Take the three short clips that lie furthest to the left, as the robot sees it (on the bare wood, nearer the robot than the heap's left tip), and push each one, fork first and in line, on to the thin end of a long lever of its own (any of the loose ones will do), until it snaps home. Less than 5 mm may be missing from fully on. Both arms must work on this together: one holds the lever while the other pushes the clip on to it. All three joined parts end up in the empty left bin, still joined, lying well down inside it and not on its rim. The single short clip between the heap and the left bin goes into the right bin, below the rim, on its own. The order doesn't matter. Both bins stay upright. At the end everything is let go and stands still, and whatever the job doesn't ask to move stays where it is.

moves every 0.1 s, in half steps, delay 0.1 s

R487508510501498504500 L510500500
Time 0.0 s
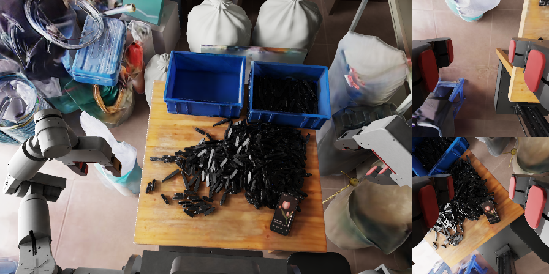C566 R612717334503595530566521428106e651661279 L402786348499600502600501493106e365723319

R475516517505496509500 L521500504
R449532535509492518500 L541500506e505472509
R427546549511490524500e546538484 L559502507e511464514
R418552557513488526500e550548483 L570502509499496498500
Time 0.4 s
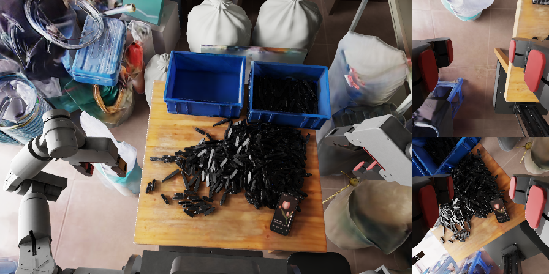C566 R603722341491593534567531432106e655666279 L409787348499600502600501492106e367722320

R414554559514486527500 L567502508
R413556561513486530500 L573502509
R413558558513488530500 L572500507
R407560553513488530500 L572502507502496499500e550486519
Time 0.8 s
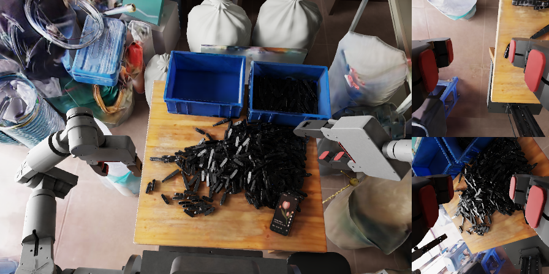C566 R584733353468585542564552443106e665679276 L423788349499600500600501493106e376719325

R405562547515486529500 L573502509e552488518
R398566539516486530500 L571500510
R397564537516488530500 L572502507500498500500
R397564537516488530500 L572502507499496498500
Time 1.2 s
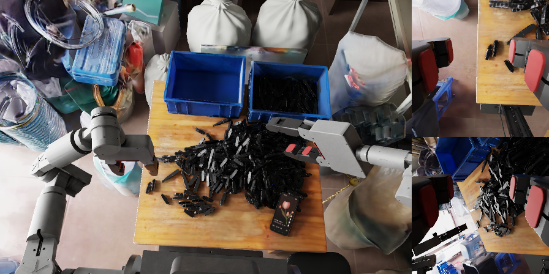C566 R563746364447570547556571457106e672694273 L438789349500600500600500495106e388718329

R397568537515486532500e509554495 L573502509
R397566537516486530500e497552510 L569500510e573508506
R401574532515488529500 L565500508500498500500e575512502
R397572527516488530500 L548502506
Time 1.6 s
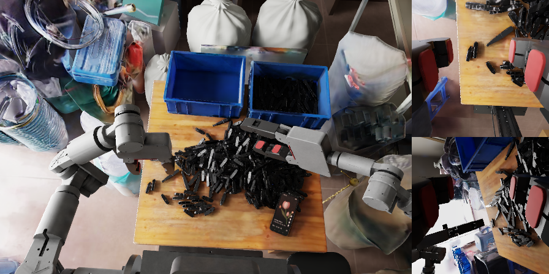C566 R541760372428550548541587472106e673708274 L453790351500600500600500496106e401717330

R398578522516488530500 L531500504
R401572516516488530500 L515498503
R409576513515488529500 L504498505
R427560511510492525500e428670485 L501498504e512510499
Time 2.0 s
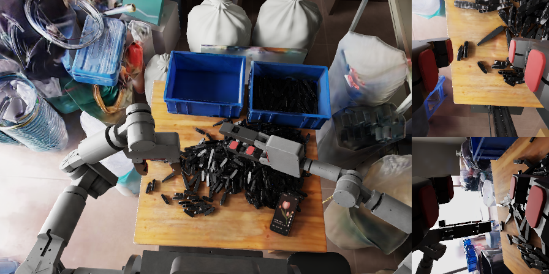C566 R521775377416529546526596487106e665730280 L458790351500600499600500496106e407718330

R440546504506494521500e429646474 L501498504e512510499
R470520498501498512500
R489510489
hold
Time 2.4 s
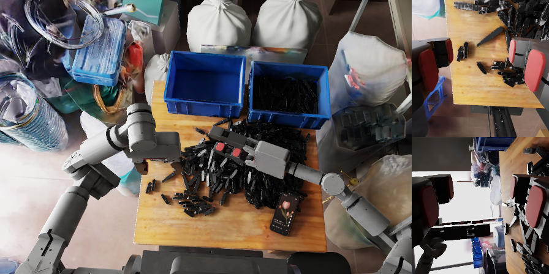C566 R512783378412517544515598491106e654754277 L459790351500600499600500496106e408719330

hold
hold
hold
hold
hold
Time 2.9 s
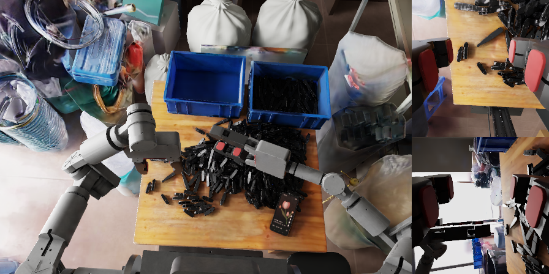C566 R512783378412517544515599492106e654754277 L459790351500600500600500496106e408719330

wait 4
L500506500500510500500
L503512500500522500500
L506522501500544500500
L508530501500562500500
L508536501500572500500
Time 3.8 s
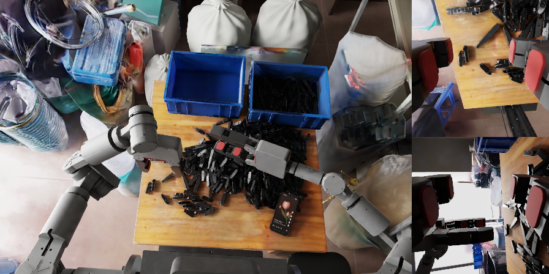C566 R512782379412517544515599492106e654754277 L460793351500600500596500472106e408720330

L510536503500576500500e509530495
L510538503500570500500e514538492
L508542501500564500500
L504548499500542500500
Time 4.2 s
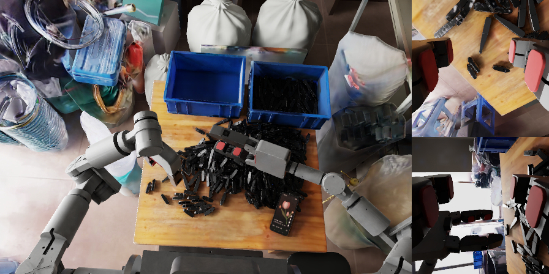C566 R512782379412517544515599492106e654754277 L461801352500600500568500427106e409726329

L506548501500522500500
L501538502500510500500e511540489
L500526500e516538488
L499514498
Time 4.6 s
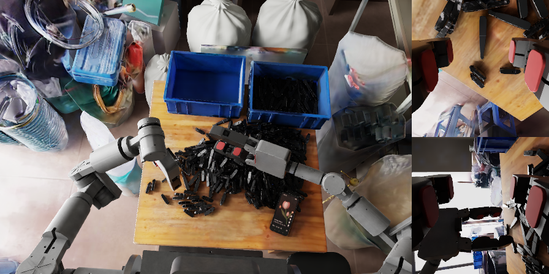C566 R512782379412517544515599492106e654754277 L462810352500600500556500417106e408732327

hold
hold
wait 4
L501498502500500500494
L501498502498502501494
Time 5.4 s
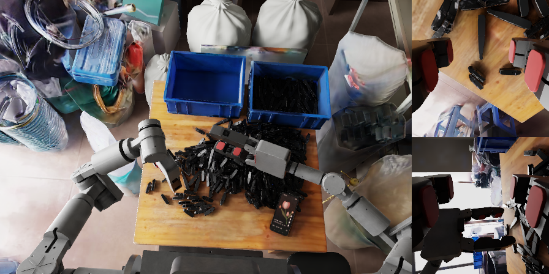C566 R512782379412517544515599492106e654754277 L462811352500600499555500417099e409734327

L501500502498502501488
L501500502500502500488
L500502500500502500488
L500504500500500500488
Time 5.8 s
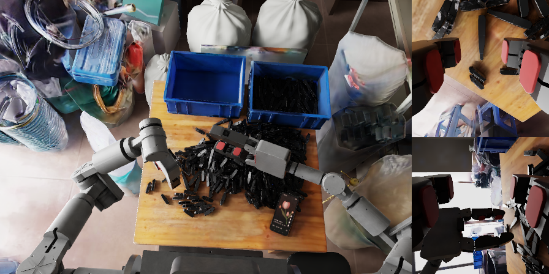C566 R512782379412517544515599492106e654754277 L462811352500600499555500416068e410734327

L501504502500500500493e509510495
L500504500500500500488e509512495
L500504500500500500496
L498504501
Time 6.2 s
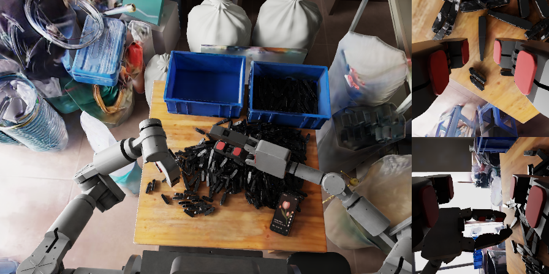C566 R512782379412517544515599492106e654754277 L462812352500600500555500416042e410735326

L500504500500500500516
L500504500
L498506501
L500506500500502500509
